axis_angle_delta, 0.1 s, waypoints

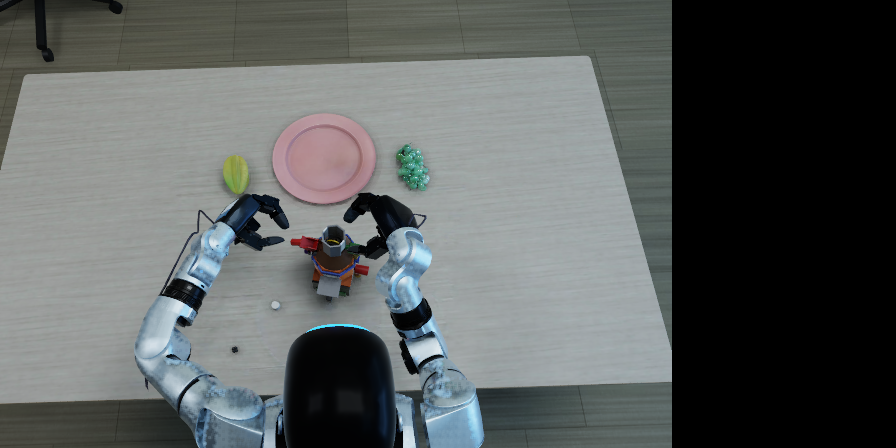R 326 -27 225, -5 90 -43, 100 6 1, 48, tips -53 54 120, -53 110 128, -62 41 42. L 353 105 174, -23 -76 -61, 96 -28 -1, 17, tips 5 75 131, 5 96 127, 45 43 58. Camera -10 0 1082, 38 0 -92, -4 -100 -1

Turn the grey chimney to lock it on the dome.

right position: 0.2 1.4 -0.7; rotation: 0.23 0.62 0.75 2.1; gripper: 5.7; thumb: 0.0 0.1 0.0; index: 0.0 -0.1 0.0
left position: 0.0 0.0 0.0; rotation: 0.19 0.59 0.78 0.9; gripper: 2.3; thumb: 0.0 0.0 0.0; index: 0.0 -0.1 0.0; middle: 0.0 0.0 0.0
